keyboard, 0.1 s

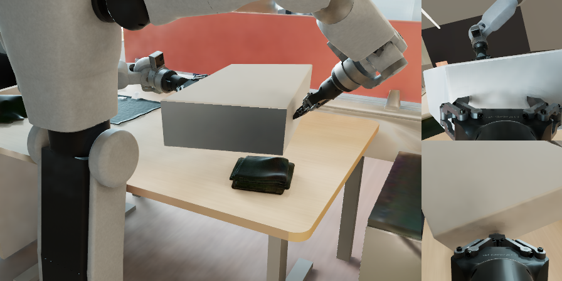R 219 388 1109, -50 69 52, 69 -3 72, 0. L 4 365 1241, 75 7 -66, -65 28 -71, 102. Camera 594, 0 38 93, 100 1 0

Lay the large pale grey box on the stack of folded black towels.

R> d7 f6 s7 k1 l1 L> d7 f10 s6 k2 j1
